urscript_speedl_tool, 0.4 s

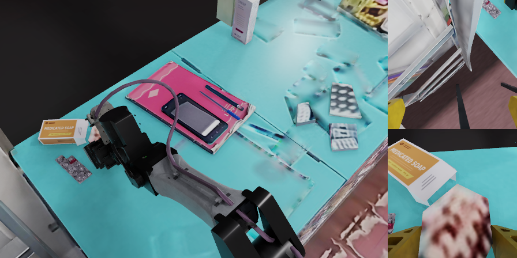R -205 664 483, -56 53 63, 75 0 66, 61. L -397 391 179, -2 90 43, 100 -1 6, 94. Camera 698, 0 79 61, 100 0 0

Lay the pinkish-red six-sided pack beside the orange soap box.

speedl(in_tool([-0.029, 0.000, 0.013, 0.00, -0.02, -0.01]), a=5) # right
rq_move(108) # right
speedl(in_tool([0.000, 0.000, 0.000, 0.00, 0.00, 0.00]), a=5) # left
rq_move(0) # left
